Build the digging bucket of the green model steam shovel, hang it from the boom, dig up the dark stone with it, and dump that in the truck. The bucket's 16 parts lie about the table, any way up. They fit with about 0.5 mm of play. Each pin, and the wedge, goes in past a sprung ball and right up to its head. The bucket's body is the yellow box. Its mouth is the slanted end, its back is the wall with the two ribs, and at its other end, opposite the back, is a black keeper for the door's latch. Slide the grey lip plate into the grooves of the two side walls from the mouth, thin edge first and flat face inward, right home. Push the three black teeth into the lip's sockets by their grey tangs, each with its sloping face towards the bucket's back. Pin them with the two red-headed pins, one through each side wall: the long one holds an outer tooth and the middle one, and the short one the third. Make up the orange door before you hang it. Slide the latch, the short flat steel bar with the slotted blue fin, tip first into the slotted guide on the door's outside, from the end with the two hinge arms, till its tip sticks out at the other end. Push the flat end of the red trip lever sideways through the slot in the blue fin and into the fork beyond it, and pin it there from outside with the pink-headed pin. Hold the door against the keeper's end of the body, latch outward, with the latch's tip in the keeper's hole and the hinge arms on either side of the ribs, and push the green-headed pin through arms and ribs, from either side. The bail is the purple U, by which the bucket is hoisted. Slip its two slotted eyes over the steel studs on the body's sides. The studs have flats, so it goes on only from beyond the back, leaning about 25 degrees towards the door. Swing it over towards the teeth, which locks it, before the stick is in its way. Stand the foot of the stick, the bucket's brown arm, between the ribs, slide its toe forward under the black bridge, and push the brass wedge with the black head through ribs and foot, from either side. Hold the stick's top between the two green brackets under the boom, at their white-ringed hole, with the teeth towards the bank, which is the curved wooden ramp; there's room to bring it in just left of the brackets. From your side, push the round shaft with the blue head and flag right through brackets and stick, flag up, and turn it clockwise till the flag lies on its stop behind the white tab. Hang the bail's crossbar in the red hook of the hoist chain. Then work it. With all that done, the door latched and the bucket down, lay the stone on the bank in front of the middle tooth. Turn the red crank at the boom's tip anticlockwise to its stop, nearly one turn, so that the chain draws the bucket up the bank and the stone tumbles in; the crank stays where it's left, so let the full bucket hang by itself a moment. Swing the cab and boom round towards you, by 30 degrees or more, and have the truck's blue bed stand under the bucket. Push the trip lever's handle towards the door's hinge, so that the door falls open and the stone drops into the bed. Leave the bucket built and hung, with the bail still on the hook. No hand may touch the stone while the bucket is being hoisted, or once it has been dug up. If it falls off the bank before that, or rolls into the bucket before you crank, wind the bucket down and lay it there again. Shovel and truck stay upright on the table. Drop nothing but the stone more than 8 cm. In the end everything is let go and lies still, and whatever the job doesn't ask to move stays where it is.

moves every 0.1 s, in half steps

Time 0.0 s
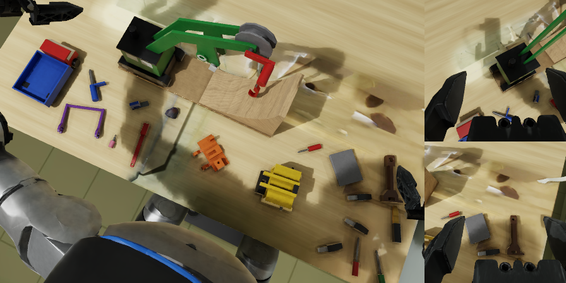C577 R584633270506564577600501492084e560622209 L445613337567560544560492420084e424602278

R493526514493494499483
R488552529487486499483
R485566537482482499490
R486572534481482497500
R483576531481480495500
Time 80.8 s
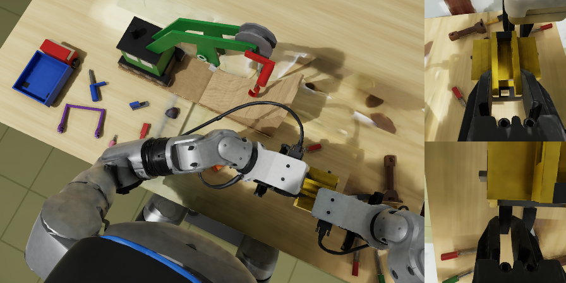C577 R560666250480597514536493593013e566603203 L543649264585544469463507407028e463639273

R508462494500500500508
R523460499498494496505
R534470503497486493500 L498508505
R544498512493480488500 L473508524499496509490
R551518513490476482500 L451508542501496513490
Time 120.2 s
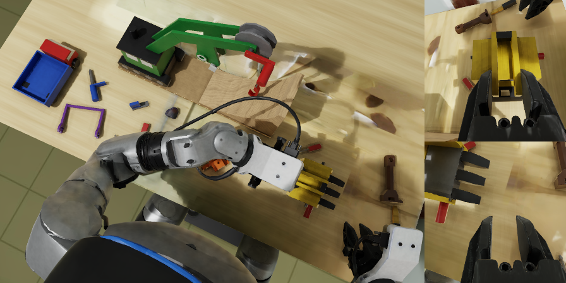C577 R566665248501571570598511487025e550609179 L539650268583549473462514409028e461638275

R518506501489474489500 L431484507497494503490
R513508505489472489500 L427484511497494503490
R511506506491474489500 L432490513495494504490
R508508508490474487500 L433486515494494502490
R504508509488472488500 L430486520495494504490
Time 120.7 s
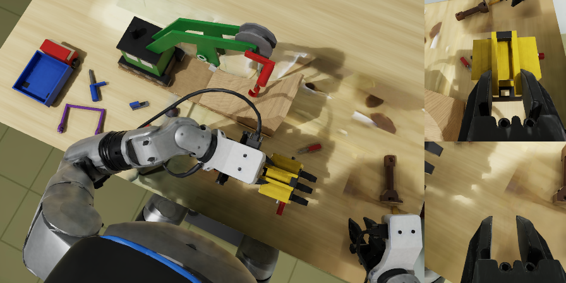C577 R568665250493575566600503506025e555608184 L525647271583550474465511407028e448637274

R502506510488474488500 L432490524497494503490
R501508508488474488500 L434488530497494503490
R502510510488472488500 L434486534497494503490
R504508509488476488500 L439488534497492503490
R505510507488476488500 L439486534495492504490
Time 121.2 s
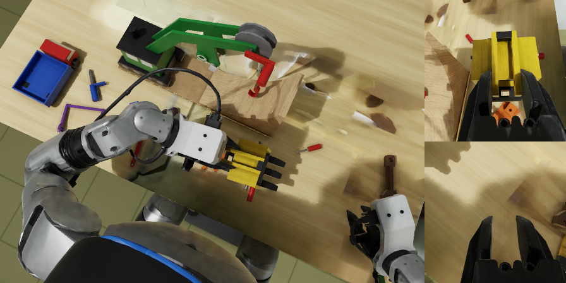C577 R568666254487579560596496527025e559608190 L511644277583551477469507405028e435633272

R503508507488474486500 L435486540495494504490
R506508508488476488500 L439490541497494503490
R506508508488474486500 L438490543497492503490
R508508510488472486500 L434490545495492504490
R508508508488476488500 L438490543496492506490
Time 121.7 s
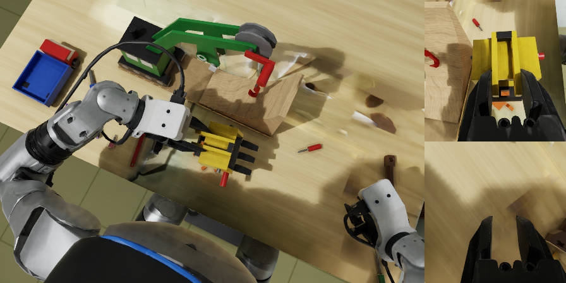C577 R568667257482584552588490547025e562609196 L498641285582552478472504404028e427629269

R506508510488472486500 L462494529497494503490
R504508514487468484500 L482498514
R506508519485462480500 L490504506
R506510515485462480500 L491508504
R509510516485462480500 L491508504
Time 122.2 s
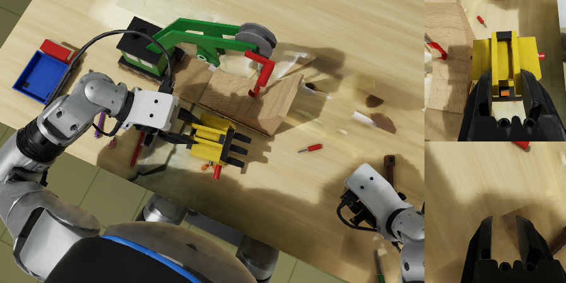C577 R568668262479589540571485569025e564610204 L495640287583552479473504404028e425627268

R509508516485462480500 L491508504498496505490
R508508518485462480500 L492506506
R510506518485462480500 L491508504
R510506518485462480500 L491508504
R510506520487462479500 L491506504
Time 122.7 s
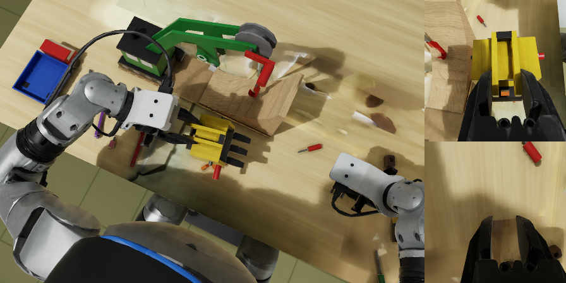C577 R568669267481595526544485588025e565612214 L495640287583552479473504404028e425627268

R508506520487462479500 L493506503
R508504520487462479500 L493506503
R507502523487462479500 L493508503
R504502524487462479500 L493508503
R497502529487462479500 L493506503
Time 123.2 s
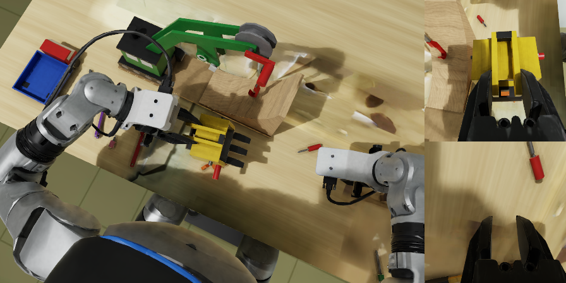C577 R568670273487598513513489599025e564613225 L495640287583552479474504404028e425627268

R492502534487462479500 L493506503
R484502535487464479500 L493506503
R483502533490468480500 L493508503
R486500528491476484500 L493506503
R491498525495482487500 L494506502
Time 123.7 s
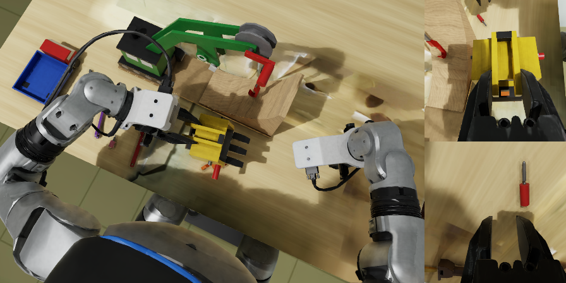C577 R563672280495600503487497599025e560613236 L495640287583552479474504404028e425627268

R494496522495486489500 L494506502
R497494519496488491500 L494506502
R497492519498490490500 L494506502
R499492518499492492500 L494506502
R497492519499492492500 L494506502
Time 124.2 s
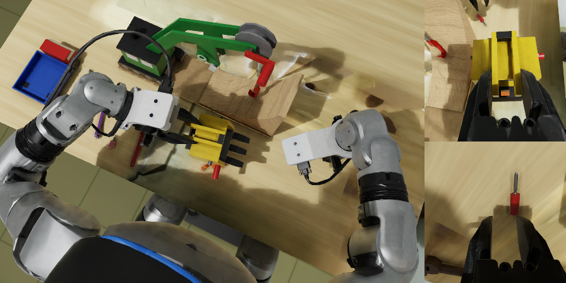C577 R560672283500600499478500597025e557613241 L495640287583553479474504404028e425627268

R497492519499492492500 L494506502
R500492515500494494500e493482520 L495504504
R505490511500496494500e497482514 L497502503
R506490508
R505492507
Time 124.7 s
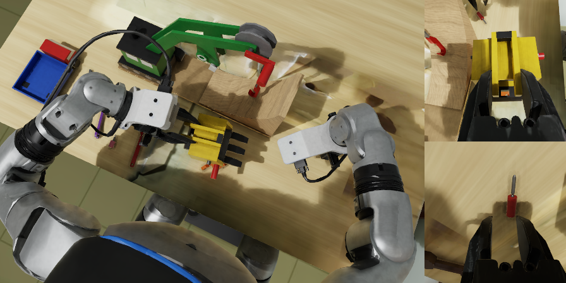C577 R560673283503600497473504596025e556612243 L495641287582553480474503403028e425627268

R505490511
R503488512
R505488511
R505488511
R505488511
R505488511
R505488511
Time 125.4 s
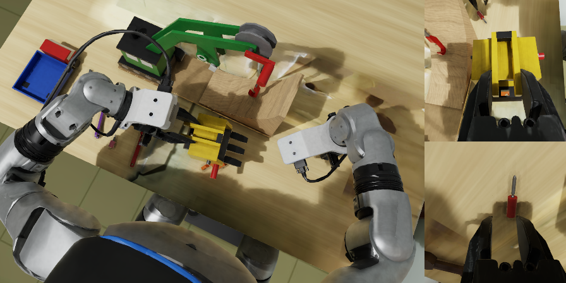C577 R560673284503600497473504596025e556612243 L494641287582553480475503403028e425627268

R505488511
R503490507
R502494504
R503496501
R503496501
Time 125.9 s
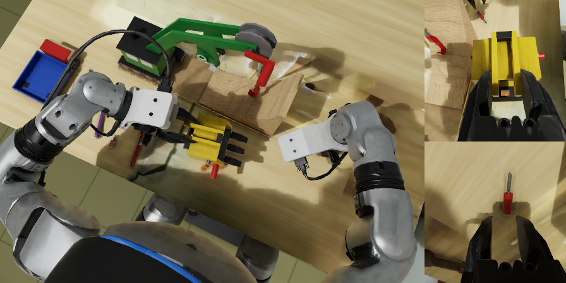C577 R560671285503600498473503596025e555611244 L494641287582553480475503403028e425627268

R503498501
hold
R503498501
hold
R503496501
R503496501
R501498502
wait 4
R498512505501500497500
R497522508502500495500
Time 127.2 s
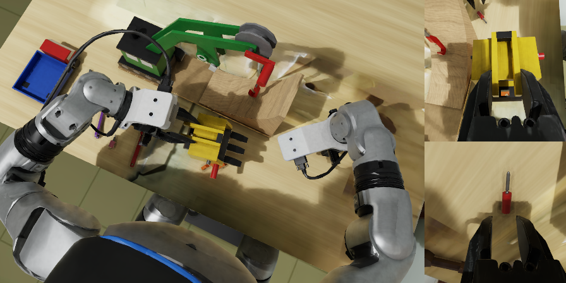C577 R559672285503600499474502596025e555611244 L494641287582553480475503403028e425627268

R499520507501500493500
R504520500
R506522498
R505524496
R504518494
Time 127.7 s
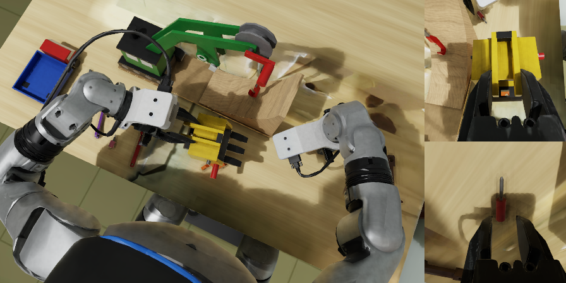C577 R559676287506600500474502597025e553613246 L494641287582553480475503403028e425627268

R504516494
R504518494
R502522495
R504520494
R504514494
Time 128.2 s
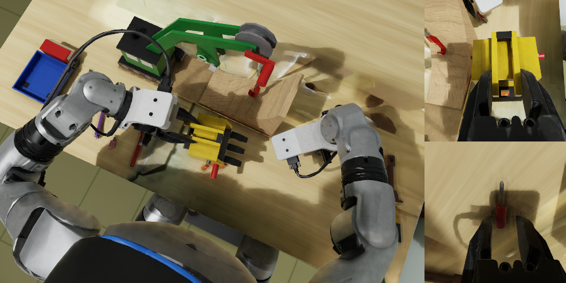C577 R559678287506600500474501597025e552614247 L494641287582553480475503403028e425627268

R504508494
R504506494
R502506495
R502506495
R502504495
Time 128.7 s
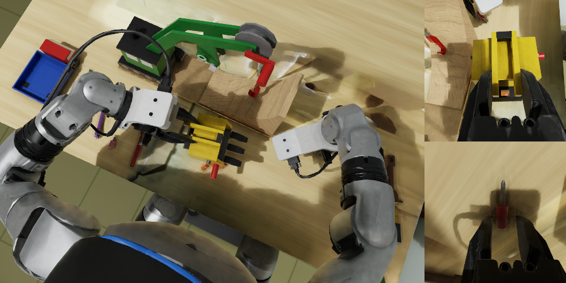C577 R559679286506600500475502597025e551614247 L494641287582553480475503403028e425627268

R502504495
R502504495
R502504495
R502504495
R502504495
R500504496
R501502497
hold
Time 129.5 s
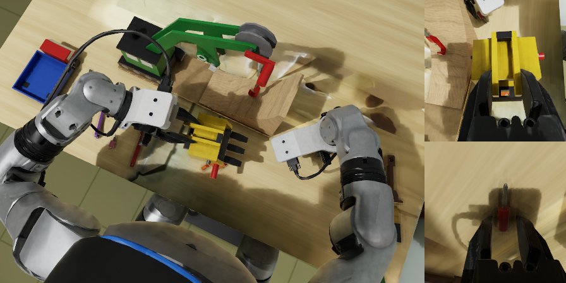C577 R559679286506600499473502596025e551615247 L494641287582553480475503403028e425627268

hold
hold
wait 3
R502500499500500500474
R500500500500500500474
R500500500500500500487
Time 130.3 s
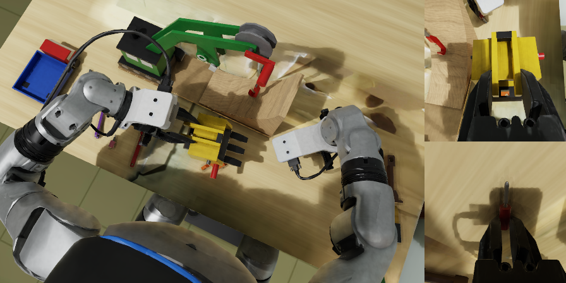C577 R560679286506600499474502596009e552614246 L494641287582553480475503403028e425627269

R498500501500500500491
R498500501500500500491
R498500501500500500491
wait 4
R498482496501496502491 L519508479498510496490
R500462494502492504491 L541514457497518497490
R499448492503490503491 L553520441496524495490
R490456487508484508491 L555524436495526498490
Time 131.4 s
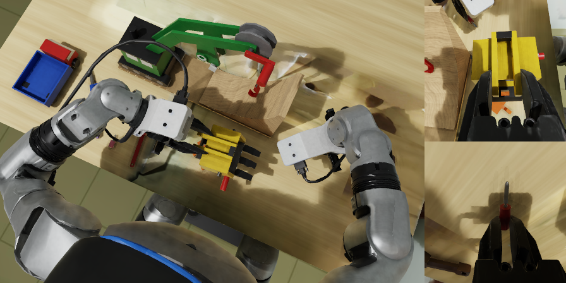C577 R561674284507600500470502595009e556612243 L501642281581550471465502406028e429630270

R490464480510476509491 L555526434493526499490
R489472474511472511491 L555524436495526498490
R486472476511470511491 L555526434496526500490
R488472477511470511491 L555528434496526500490
R488472477511470511491 L554528436496526500490
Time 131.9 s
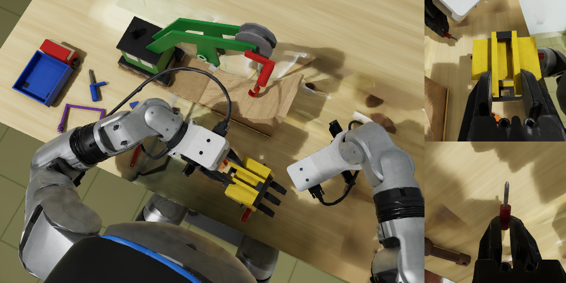C577 R561668278502600507452495588009e562608234 L514646268576547454448499414028e440635274

R490472476514470512491 L554528436495526498490
R489472474514470512491 L555526436495528498490
R490470476514470512491 L553524435495528498490
R486472467514466512491 L533516456497518499490
R482474458515462511491 L513510475500510500490
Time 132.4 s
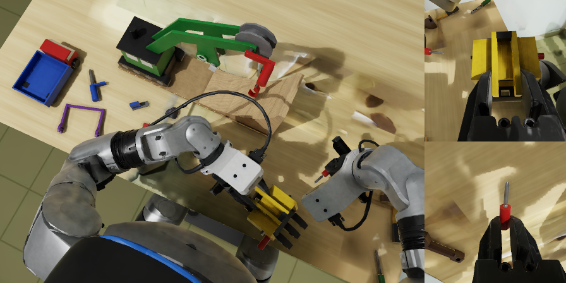C577 R560663272492599515435484574009e566604225 L524651258568544441436497423028e451638274

R486482467512472508491 L502502490
R476496480509482505491 L501498493
R473510487506492504491 L503496492
R478514483 L502496490
R482510488 L502496490
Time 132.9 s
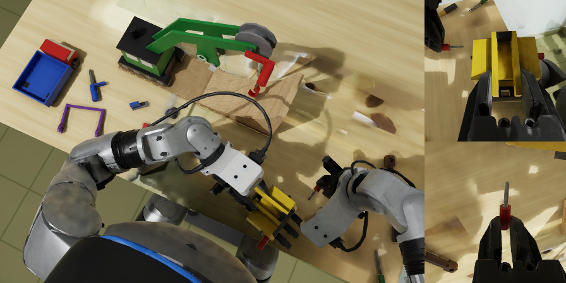C577 R556665266487598517427479565009e567604219 L524652258567545441436497424028e451638274

R486508493 L501496493
R489506494 L501496493
R491506495 L503496492
R491504493503500501491 L503496492
R491506495 L501496493
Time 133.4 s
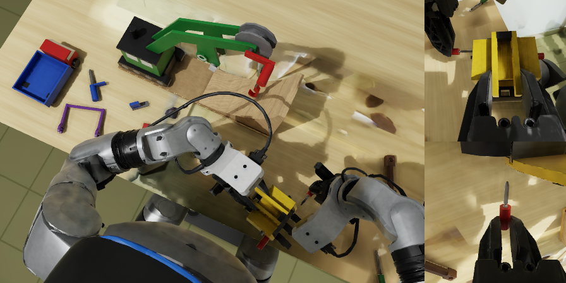C577 R553667264487598517427479565009e567604217 L524652258567545441436497424028e451638274

R493504494 L503496492
L503496492
L501496493
L503496492
L503496492
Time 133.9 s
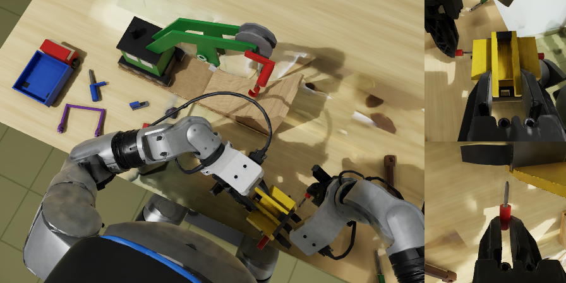C577 R552667263487597518427478565009e567605216 L524652258567545441436497423028e451638274

L501496493
L502496490
L502496490
L501496493
L502496490
L502496490
L503496492
L501496491
L503496492
L502496490
L502496490
L502496490
L503496492
L501496493
L501496493
L501496493
L501496493
L501496493
L501496493
L501496493
L502496495
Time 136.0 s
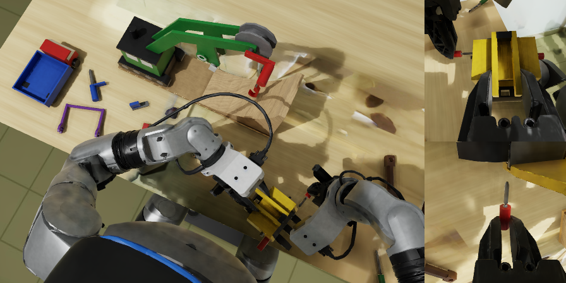C577 R552667264487597518427478565010e567605216 L524651257567545441435497424028e451638274

L500498496
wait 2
R493502503502498499491
R490504506503498501491
R488506507
R490506502503498501491
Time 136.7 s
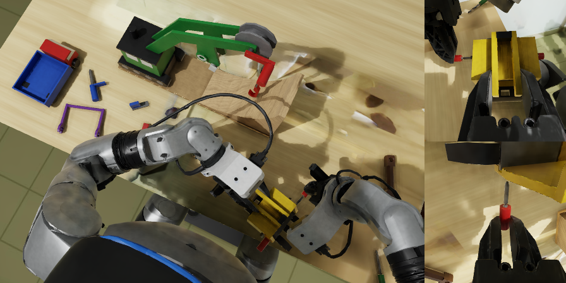C577 R550667264486597519427476564010e567605216 L524651257567545441435498424028e451638274

R490504496
R491502493
R493500494
R498500496
hold
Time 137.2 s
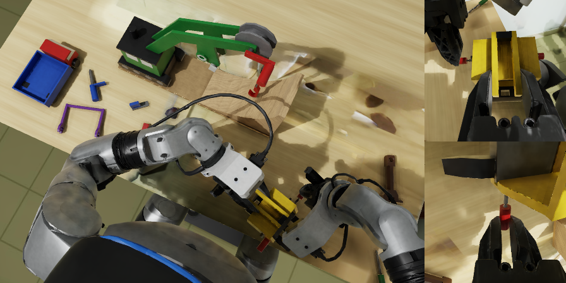C577 R548668263485597520427475564010e567606215 L524651257567545441435498424028e451639274

hold
hold
R498502494
R495502489
R493500488
R490500487
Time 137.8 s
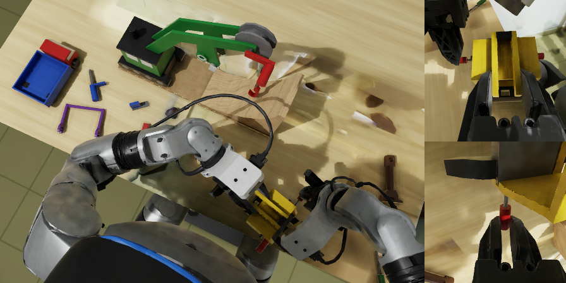C577 R548668262486597521427476564010e567605214 L524651256566545440434497425028e451639274

R488502486
R488502486
R488502486
R490502487
R490502487
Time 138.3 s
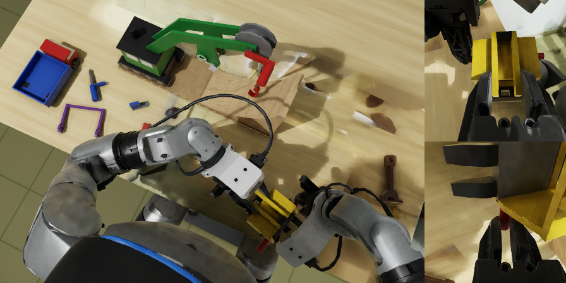C577 R546668259485597521427475564010e567605212 L524651257567545440434497425028e451639274

R490504487
R489504485497502499491
R489504485
R489506483496500502491
R490506482494500502491
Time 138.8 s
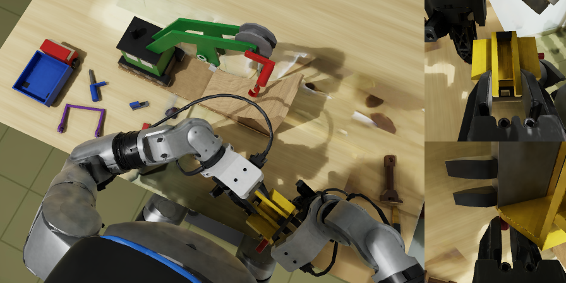C577 R544668258486597521428475565010e567604211 L524651256566545440434497425028e451639274

R490508480493498503491
R490508482494498502491 L503500503
R491508484494498502491 L503500503
R489506485494496502491 L503498503
R492506486494496502491 L503498503
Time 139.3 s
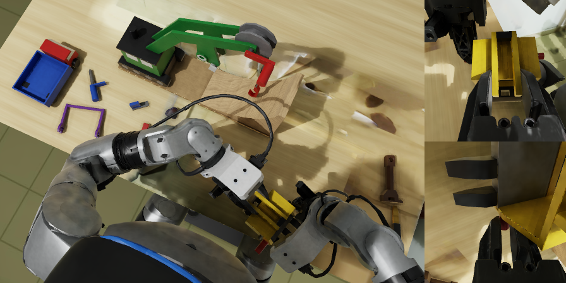C577 R544668257486597521429476566010e567604210 L524651256566545439433497425028e451639274

R494504492496496502491 L504498505
R497504497 L502498506
R497504497 L504498505
R498502501498496501491 L502500504
R501502502500496500491
R501502502
